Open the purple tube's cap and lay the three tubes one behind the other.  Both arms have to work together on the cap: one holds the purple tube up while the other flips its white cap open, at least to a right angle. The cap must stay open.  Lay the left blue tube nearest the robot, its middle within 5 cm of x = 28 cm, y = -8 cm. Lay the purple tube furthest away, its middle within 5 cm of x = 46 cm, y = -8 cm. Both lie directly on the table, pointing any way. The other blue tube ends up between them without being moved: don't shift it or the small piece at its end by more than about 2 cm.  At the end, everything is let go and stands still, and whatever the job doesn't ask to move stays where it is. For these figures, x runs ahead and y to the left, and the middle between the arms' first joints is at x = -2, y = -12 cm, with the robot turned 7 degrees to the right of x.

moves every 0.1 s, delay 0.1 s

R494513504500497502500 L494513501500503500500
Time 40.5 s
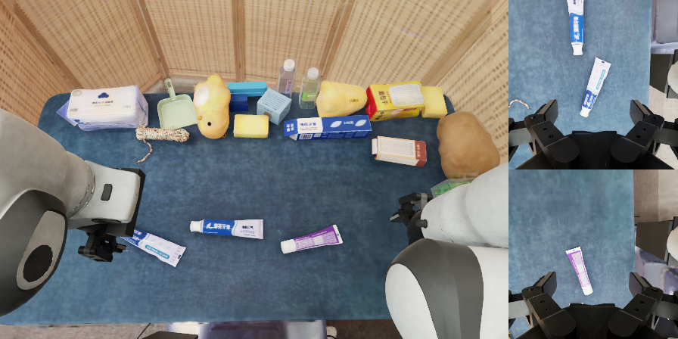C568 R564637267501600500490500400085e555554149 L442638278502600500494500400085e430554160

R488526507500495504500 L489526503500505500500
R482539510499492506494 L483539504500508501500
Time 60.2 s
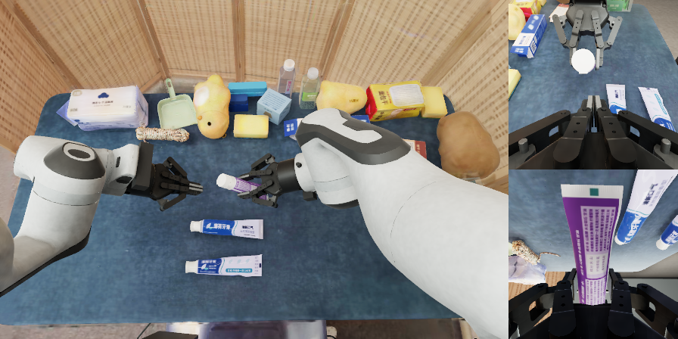C568 R492676309416554497502499400034e552558228 L468669305580560501503497400001e433548219

L509497511503500492499
L508497509503500493499
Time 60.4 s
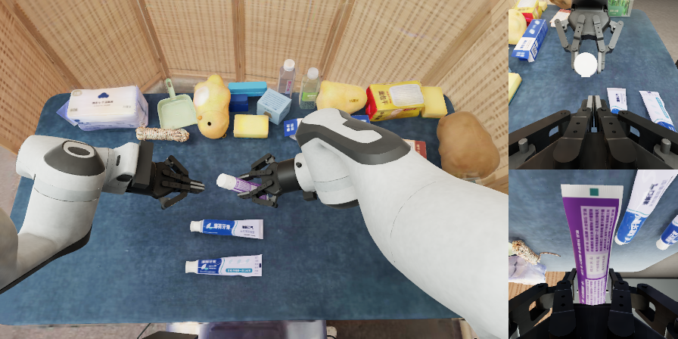C568 R492676309416554498502499400034e552558228 L469669306581558501503497400001e433549220

L507497507503500494499
L507496506503500495499
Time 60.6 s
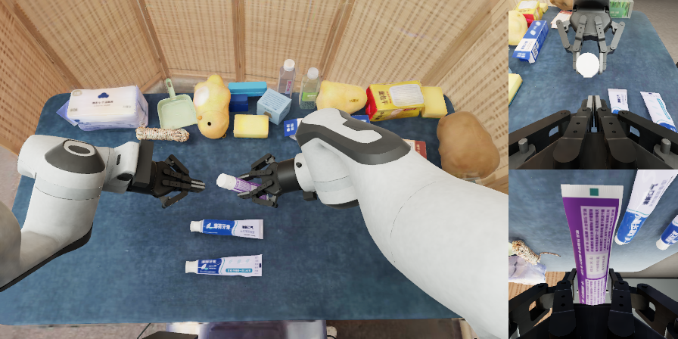C568 R492676309416554498502499400034e552558228 L469669307582557501503497400001e433549221

L507496506503500495499
L507496506503500495499
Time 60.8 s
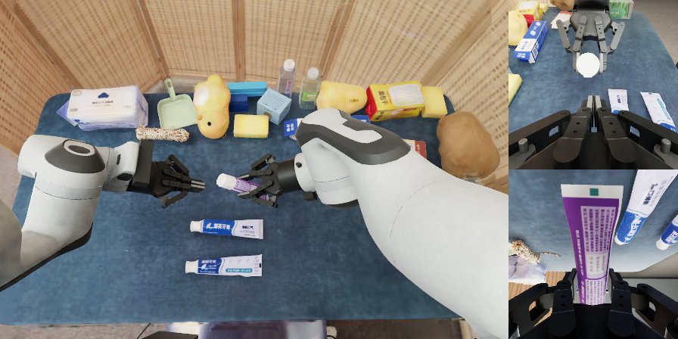C568 R492676309416554497502499400034e552558228 L469669307582557501503497400001e433549222

L507496506503500495499
L507496505503500495499
L507496505503500495499
L505498504503500496499
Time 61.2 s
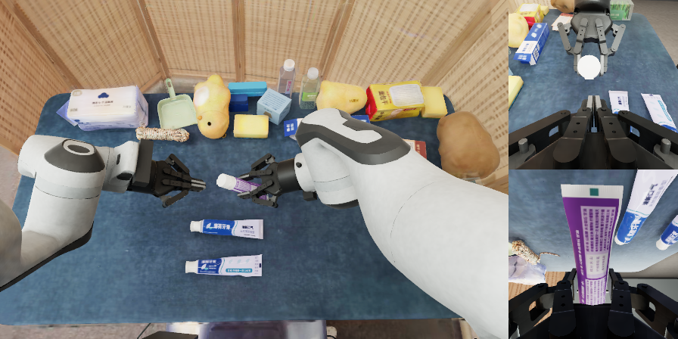C568 R492676309416554497503499400034e552558228 L470668307583556501503497400001e433549222

L504498504502500497499
L504498504502500497499
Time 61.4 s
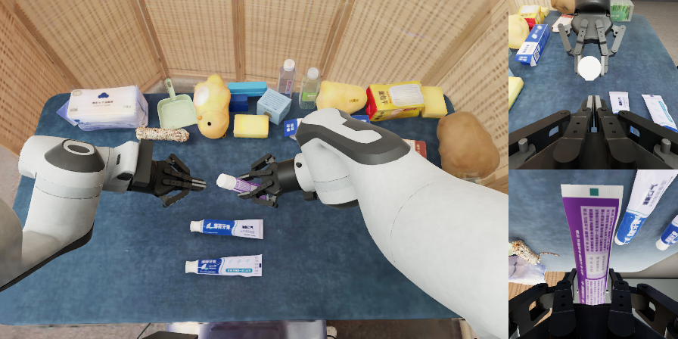C568 R492676309416554497503499400034e552558228 L470668307583556501503498400001e433549222

L504498504502500497499
L504498503502500497499
L504498503502500497499
L504498503502500497499
L504498503502500497499
L505498503502500497499
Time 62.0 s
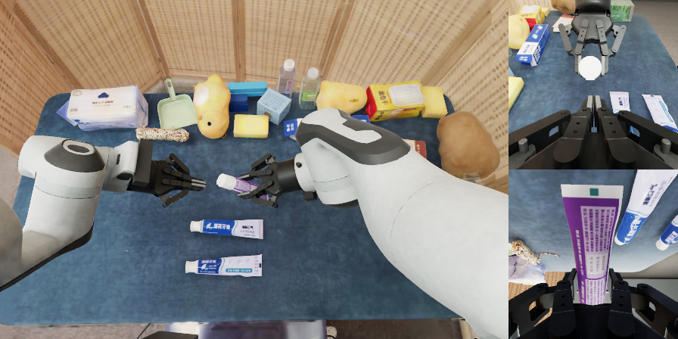C568 R492676309416554497503499400034e552558228 L470668307583555502503498400001e433549222

L504499502
L503500502
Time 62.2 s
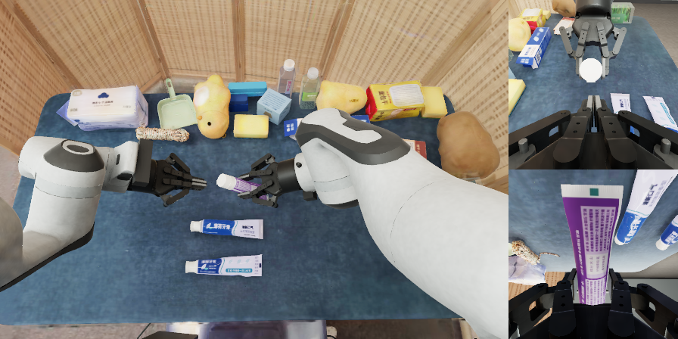C568 R492676309416554497503499400034e552558228 L470668308584554502504499400001e433549222

L502500501
L502500501
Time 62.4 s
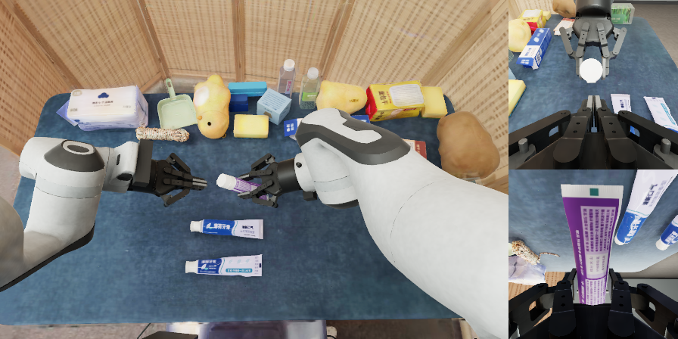C568 R492676309416554497503499400034e552558228 L470668308584554502504499400001e433549222

L502500501
L502500501
L502500501
L508504502
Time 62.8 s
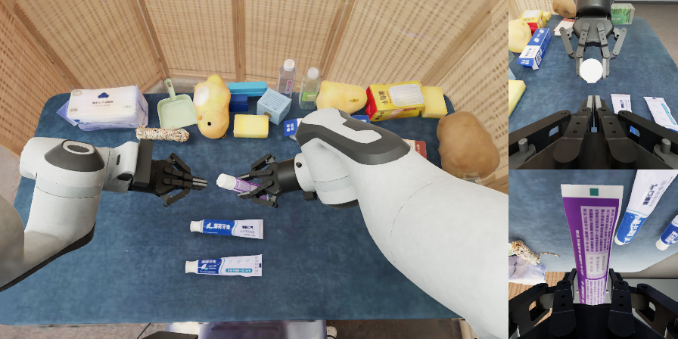C568 R492676309416554497503499400034e552558228 L470668308584554502504499400001e434549223

L515509503
L519509503
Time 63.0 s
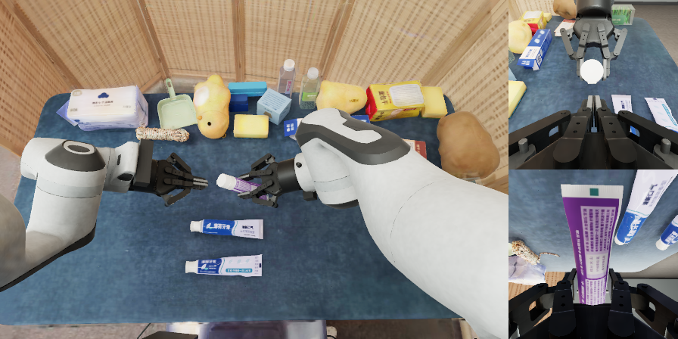C568 R492676309416554497503499400034e552558228 L471668308585553503504499400001e434550223

L520508502
L516502502
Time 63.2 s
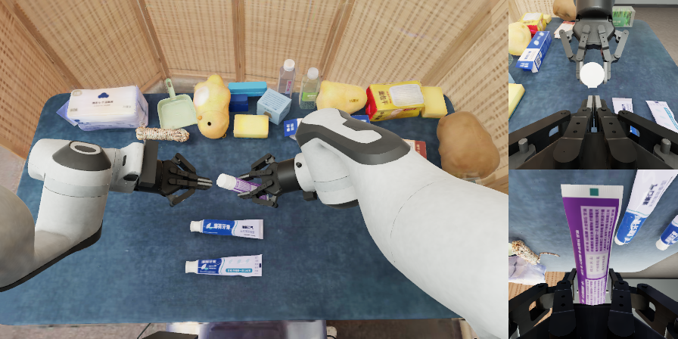C568 R492676309416554497503499400034e552558228 L474669308585552502503499400001e435550224

L513496502
L508491502500500503499
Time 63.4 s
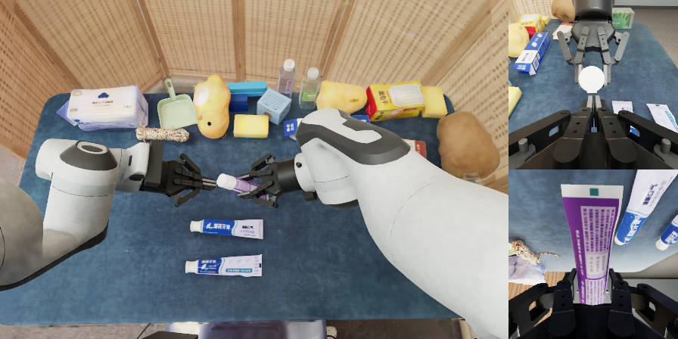C568 R492676309416554497503499400034e552558228 L477669308586551502502499400001e435550225

L504486502500499504499
L504482501500499503499
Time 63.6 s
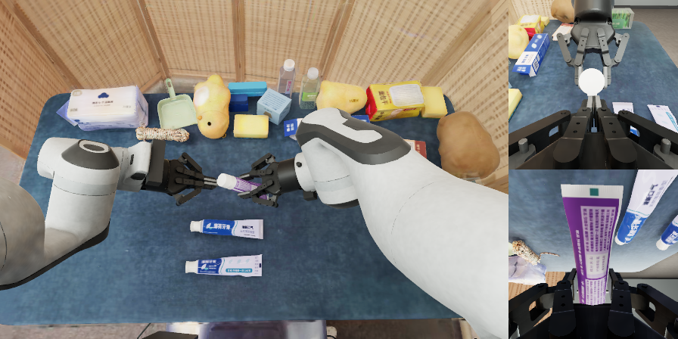C568 R492676309416554498502499400034e552558228 L477669309586552502502499400001e435550225

R499501498 L504478500499499503499
R498501497 L508476498499499503499
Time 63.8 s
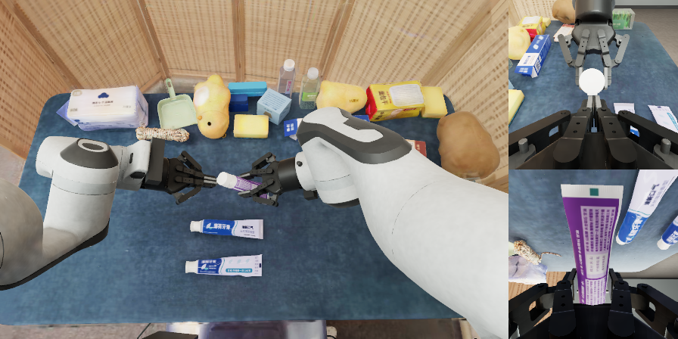C568 R493676309416554498502499400034e552558228 L477668309586551502503500400001e435550224

R497501496 L512474497499500504499
R496501496 L517474497499500504499
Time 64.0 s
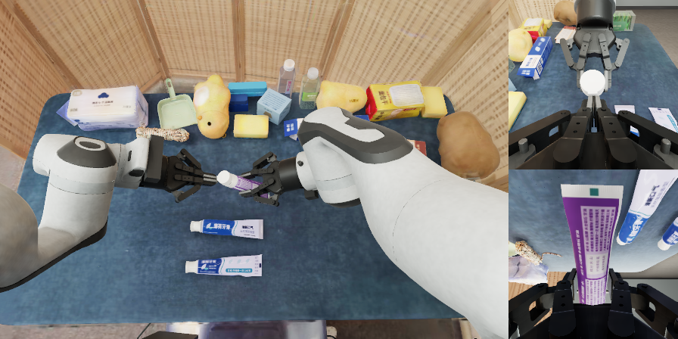C568 R493676310416554498502499400034e552558228 L477664310586551503503500400001e434549222

R496501495 L523475496499500504499
R495500495 L526479495498500504499
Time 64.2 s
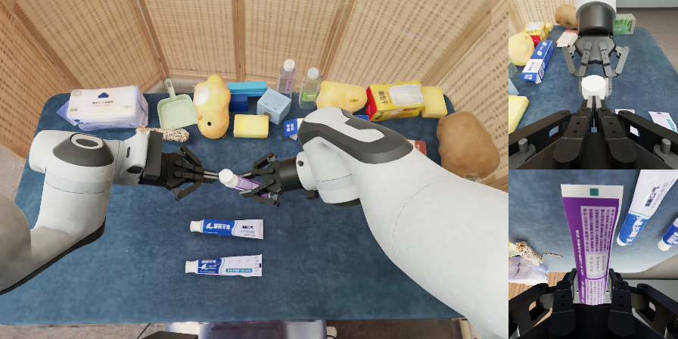C568 R493676310416554498502499400034e552558228 L479661310586551503503501400001e434549220

R495500496 L526483495498500505499
R495498497 L524485495498499505499
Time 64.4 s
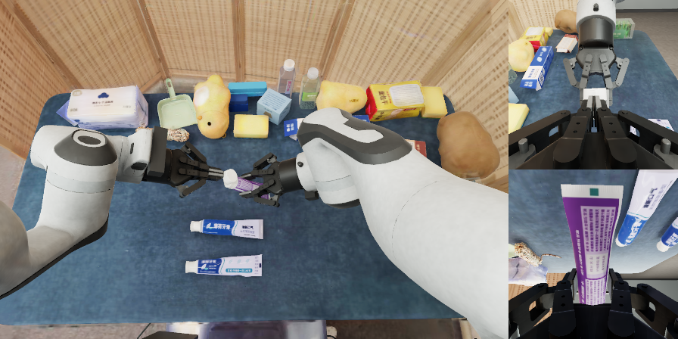C568 R493677309416555498502499400034e552558228 L482658310586550502503501400001e434548218

R497498499 L521485496498499505499
R500498501 L511475497499498504499
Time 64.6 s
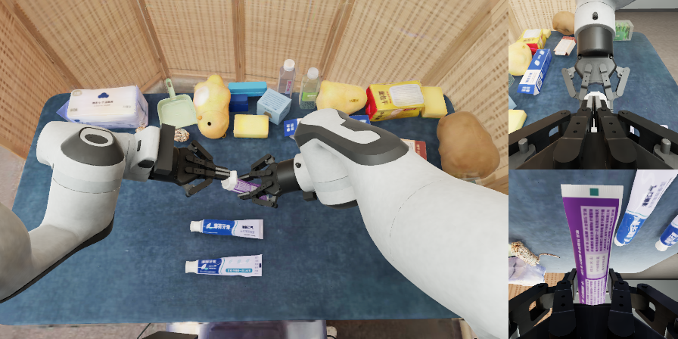C568 R491677308416555497503499400034e552558228 L487656310586551501501500400001e434547216

R502498502 L502464498499498504499
R503498502 L497469497499498504499
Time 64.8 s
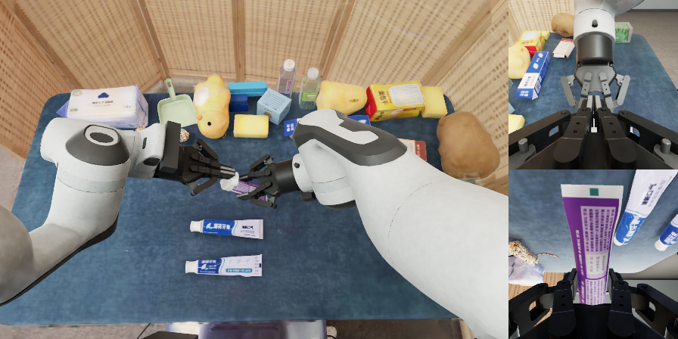C568 R491677308416555497503499400034e551558228 L488653310586551501502500400001e434547215

R503498502 L495478496499498504499
R503498502 L496489494499499504499
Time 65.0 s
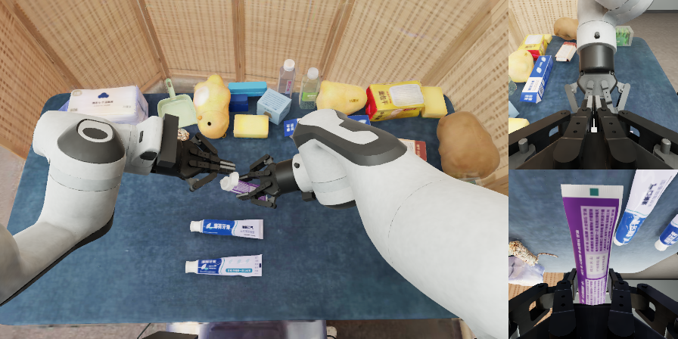C568 R491677308416555497503499400034e551558228 L488647311586551502502500400001e433547211

R503498502 L496498493498499504499
R503498502 L495501493498499504499
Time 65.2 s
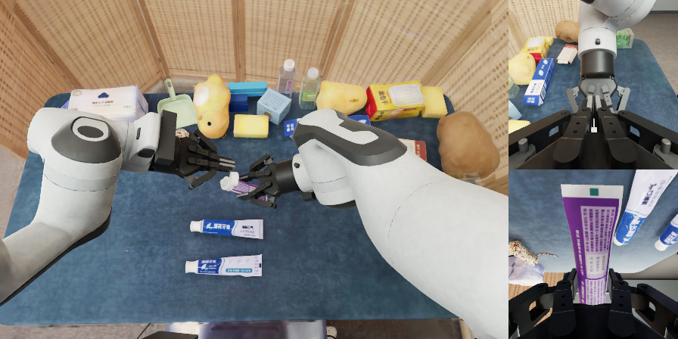C568 R491677308416555497503499400034e551558228 L488646311586551502502501400001e433546210

R503498502 L495502493498499504499
R503498502 L495502493498499504499
R503498502 L495502493498499504499
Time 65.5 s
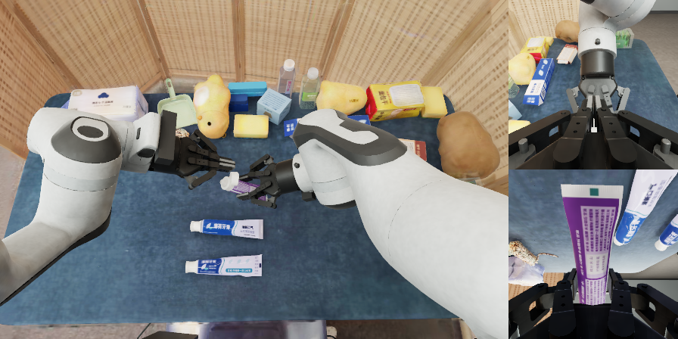C568 R491677308416555497503499400034e551558228 L488646311586551502503501400001e433546210

R502498502 L495502493498499504499
R501498501 L495502493498499504499
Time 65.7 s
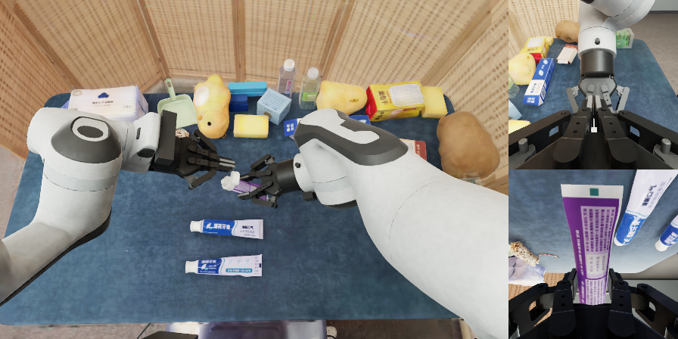C568 R492677308416555497503499400034e552558228 L488646311586551502502500400001e433546210

R499498500 L496501494499499504499
R499498500 L498499495500499503499
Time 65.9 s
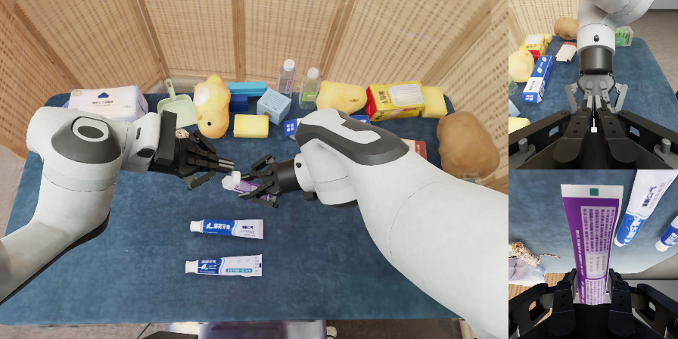C568 R492677309416555497503499400034e552558228 L487647310585552502503499400001e432546210

R499498500 L500498495
R499498500 L501499496
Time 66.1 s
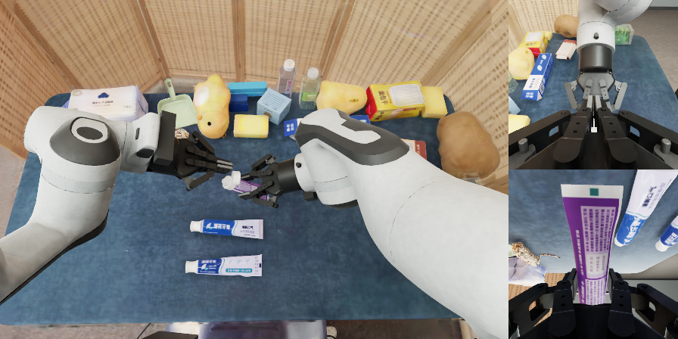C568 R492677309416555497503499400034e552558228 L487647310585553502503499400001e432546209

R499498500 L501500496
R499498500 L502500497
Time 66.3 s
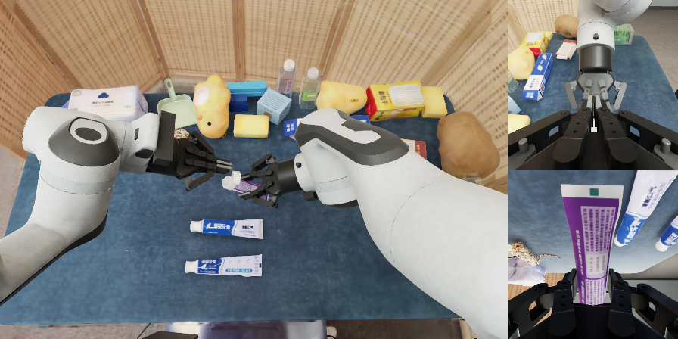C568 R492677309416555497503499400034e552558228 L487646310584553502503499400001e432546209

R499498500 L502500497
R499498500 L502500497
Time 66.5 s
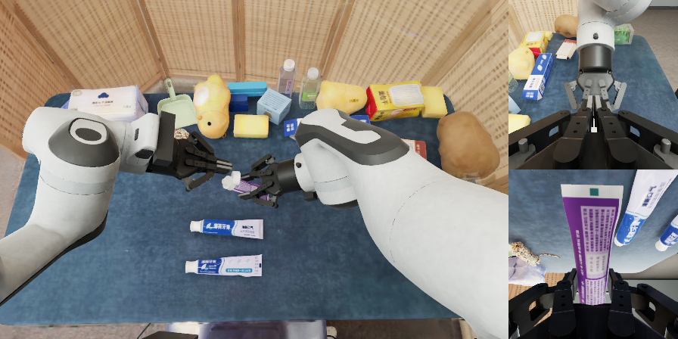C568 R492677308416554497503499400034e552558228 L487647310584553502503499400001e432546209

R499498501 L502500497
L502500497
